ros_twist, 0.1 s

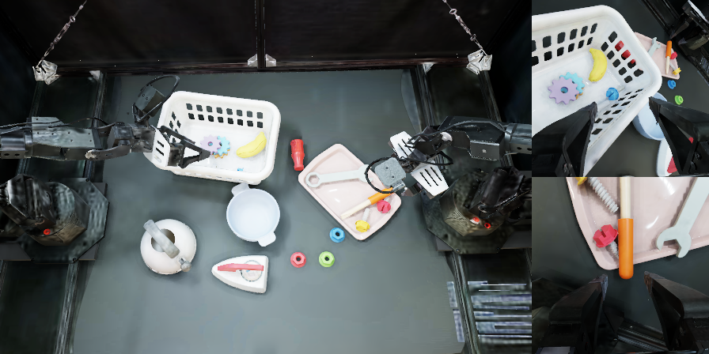R 57 -310 57, -9 19 -98, 89 46 1, 42. L 110 137 153, 25 -80 -55, -64 -56 52, 61. Camera -293 -6 942, 39 0 -92, -2 -100 -1

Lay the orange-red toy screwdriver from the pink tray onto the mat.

right_twist: {linear: {x: -0.002, y: 0.000, z: -0.060}, angular: {x: 0.03, y: 0.01, z: -0.04}}
right_gripper: {position: 0.041}
left_twist: {linear: {x: 0.000, y: 0.000, z: 0.000}, angular: {x: 0.00, y: 0.00, z: 0.00}}
left_gripper: {position: 0.061}
